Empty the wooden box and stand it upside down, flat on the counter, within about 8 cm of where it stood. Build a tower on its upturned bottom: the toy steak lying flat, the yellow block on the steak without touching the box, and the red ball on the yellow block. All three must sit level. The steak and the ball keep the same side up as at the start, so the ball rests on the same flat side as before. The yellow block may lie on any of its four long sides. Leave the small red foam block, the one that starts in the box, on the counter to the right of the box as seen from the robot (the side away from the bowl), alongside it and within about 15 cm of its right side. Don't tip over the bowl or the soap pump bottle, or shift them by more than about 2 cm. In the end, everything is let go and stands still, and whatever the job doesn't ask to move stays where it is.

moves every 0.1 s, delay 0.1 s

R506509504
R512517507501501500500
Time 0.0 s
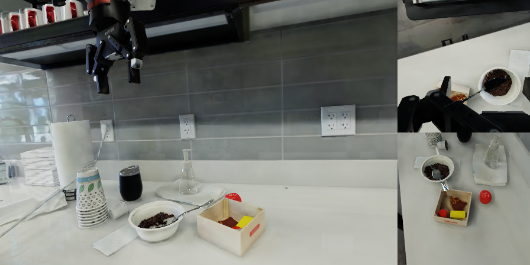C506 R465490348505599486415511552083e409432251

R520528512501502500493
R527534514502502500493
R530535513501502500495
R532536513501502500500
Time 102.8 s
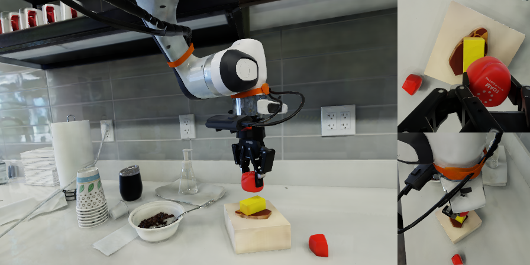C506 R533550383500600500456500590042e456423315

R496504487
R497504488
R497505488
R498504490
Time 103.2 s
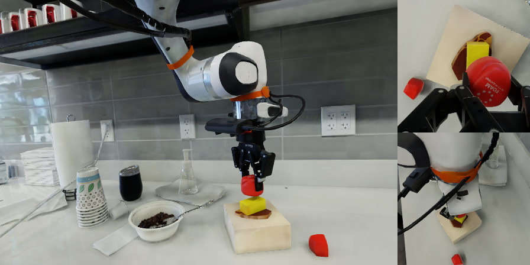C506 R532551381500600499455500589042e456423315

R498502491
R499500493
R499499493
R499499494
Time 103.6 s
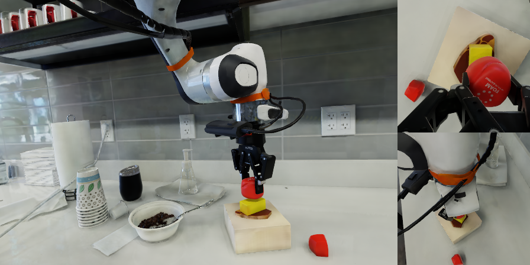C506 R532552380500600499455500589042e456423315

R499499494
R498498495
R498497496
R497497498
R497496499
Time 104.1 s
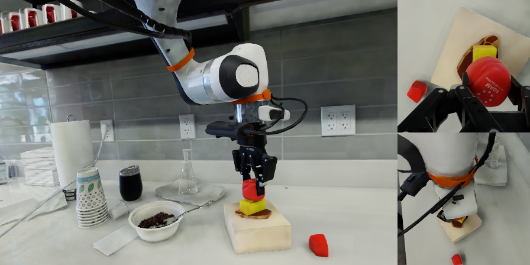C506 R532552379500600499455501589042e456422314

R497497500
R498498500
hold
hold
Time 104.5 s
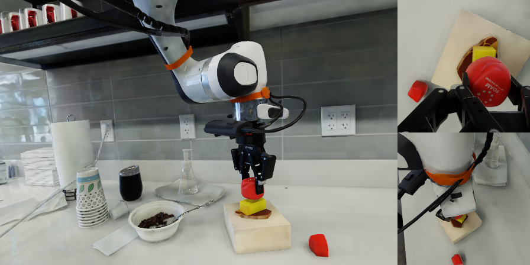C506 R532552379500600500455501589042e456422314

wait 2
R501504502
R502507504
R502510505
R503512506
R503511505
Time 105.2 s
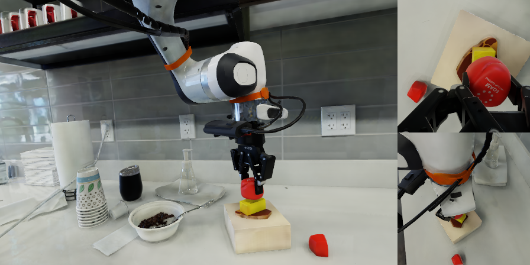C506 R531553379501600500455501589042e456422314

R503510505
R503507504500501501536
R503506504500501501536
R503505505501501501536
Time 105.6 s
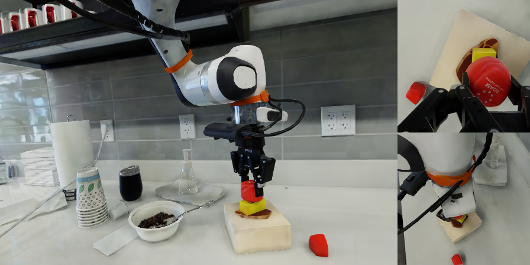C506 R531554379501600499455501589049e456423315

R503505505501501501528
R503504505501501501520
R502503504501501501511
R502502504
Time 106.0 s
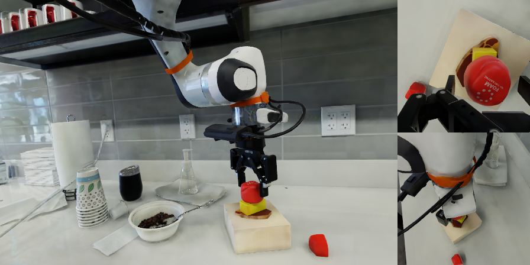C506 R532555379500600499455501589078e457423315

R501501503
hold
hold
hold
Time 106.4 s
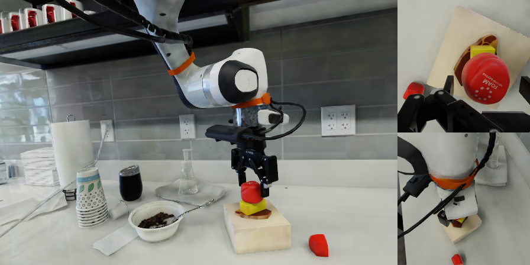C506 R532555380500600500456500590077e457423316

hold
hold
hold
R498490498
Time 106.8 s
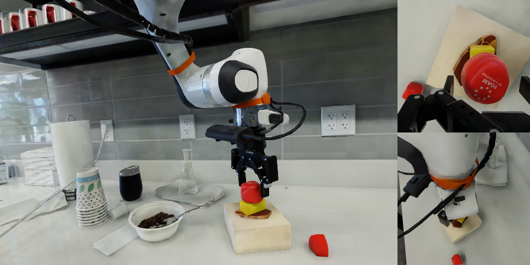C506 R532555380500600500455500589077e457423316

R496481496
R495468496
R493457494
R486452486
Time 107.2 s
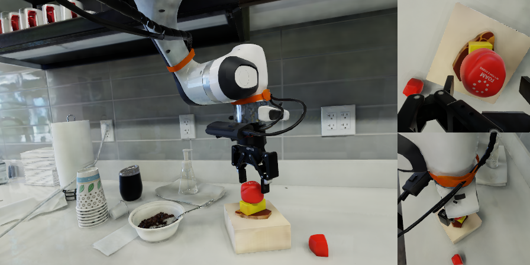C506 R533550381500600502455499589077e455422313

R480451479
R478461475
R477471473497500500500
R481484476496500500500
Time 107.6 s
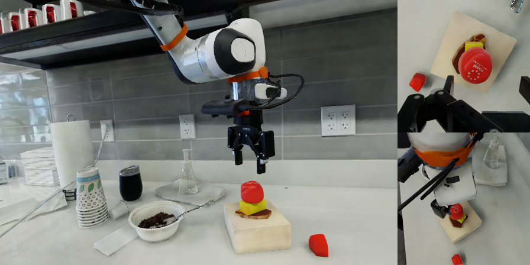C506 R529537379499600503454497589077e450419306

R486492480496501500500
R490497484496501499500
R493498487496501499500
R494498488496501499500
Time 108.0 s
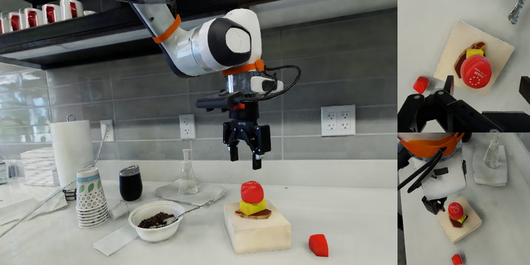C506 R527537377499600503454497589077e447418303

R495497489496502499500
R495497490497502500500
R495497494
R497498497
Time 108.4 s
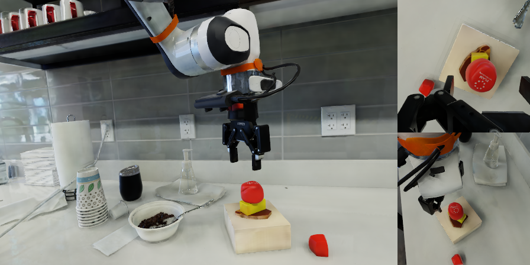C506 R526536374500600500455500589077e447418302

R498499499
hold
hold
hold
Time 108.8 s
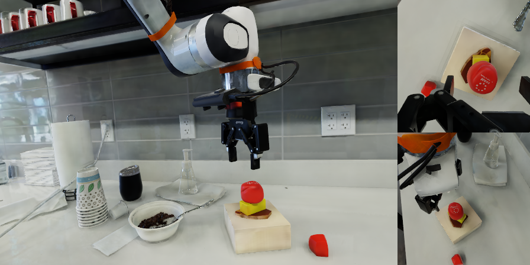C506 R525536374500600500455500589077e446418302

hold
hold
R501501502
hold
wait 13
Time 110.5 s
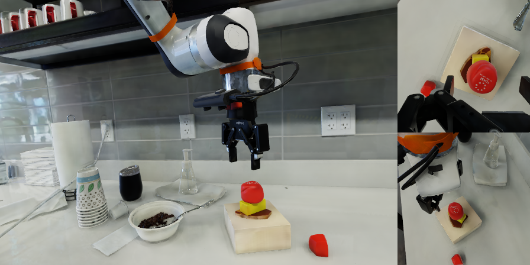C506 R526536374500600500455500590077e446418302

hold
